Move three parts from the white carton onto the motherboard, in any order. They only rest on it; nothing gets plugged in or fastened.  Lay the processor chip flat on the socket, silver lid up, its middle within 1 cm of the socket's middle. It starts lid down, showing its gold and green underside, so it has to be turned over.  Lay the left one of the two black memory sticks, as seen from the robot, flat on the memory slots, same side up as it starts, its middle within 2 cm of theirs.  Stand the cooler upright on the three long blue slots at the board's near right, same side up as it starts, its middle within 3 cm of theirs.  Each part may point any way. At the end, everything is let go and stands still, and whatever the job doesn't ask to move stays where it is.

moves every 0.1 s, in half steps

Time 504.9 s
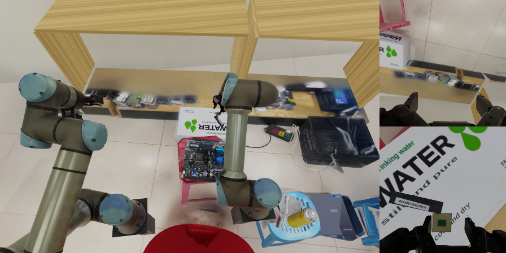C559 R544822476479597490437494577054 L395670380494587548401499489087

R506510499497502498500
R504510498
R505510496497502498500
R507508497
R507510497496502495500
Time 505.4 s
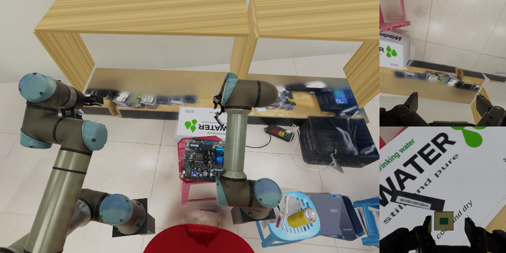C559 R545822476480597489437496578054 L395670380494587548401499489087

R506508499
R504510498
R504508498498500499500
R504510498497502498500
R506508499
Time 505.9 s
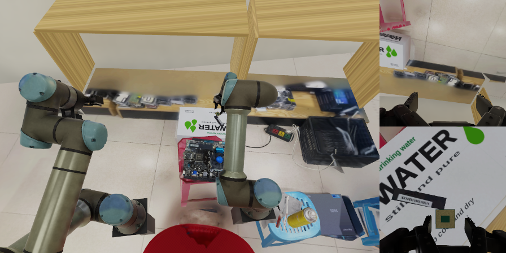C559 R547823476482598487438499578054 L395670380494587548401499489087

R504508498
R502506497
R501506496
R501506496
R502506497
R502506497
R501506498
hold
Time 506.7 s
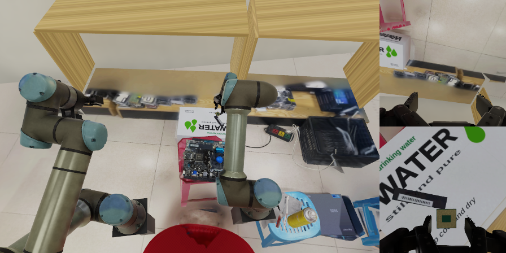C559 R547824476483598487438500579054 L395670380494587548401499489087

hold
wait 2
R498504499
R498510499
R497512498500498500500
R498512496
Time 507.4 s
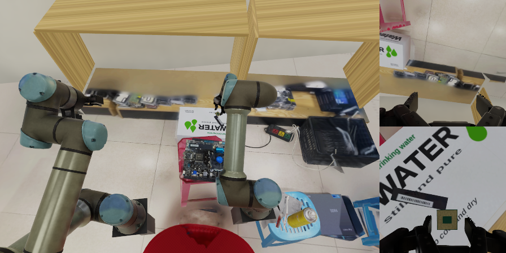C559 R547826476483598487438500578054 L395670380494587548401499489087

R497510498
R498510499
R498510499500498500500
R498508499
R497506501
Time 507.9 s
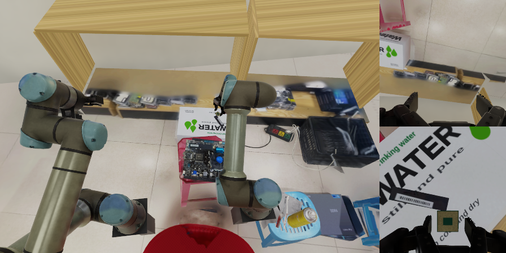C559 R547828476483598486437500578054 L395670380494587548401499489087

R496506499
R496506499
R497506498499498502500
R498506499
R498504499
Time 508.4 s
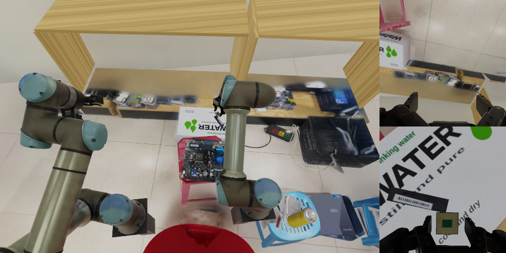C559 R546829475482597486436500577054 L395670380494587548401499489087

R500504500
R498506499
R498506499
R498506499
R498504499
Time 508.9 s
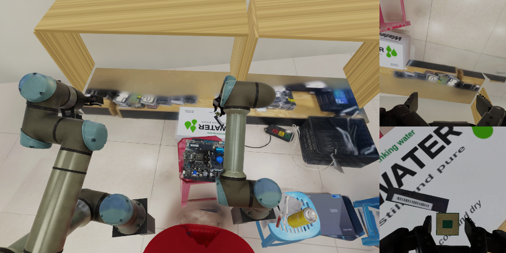C559 R546830475482597486436500577054 L395670380494587548401499489087

R498504499
hold
hold
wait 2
R500500500498498499460
R500500500498498499460
